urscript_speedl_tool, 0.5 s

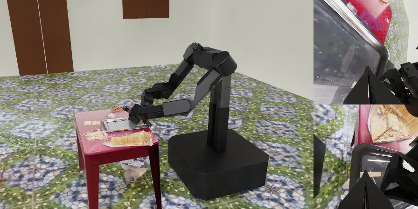R -81 776 1769, -10 75 -66, -87 -38 -30, 0. L -134 770 1790, 0 71 70, 56 -58 59, 0. Camera 792, 0 34 94, 100 0 0

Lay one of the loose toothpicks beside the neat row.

speedl(in_tool([0.000, 0.000, 0.000, 0.00, 0.00, 0.00]), a=5) # right
rq_move(255) # right
speedl(in_tool([-0.003, -0.003, 0.011, 0.00, 0.01, 0.00]), a=5) # left
rq_move(255) # left
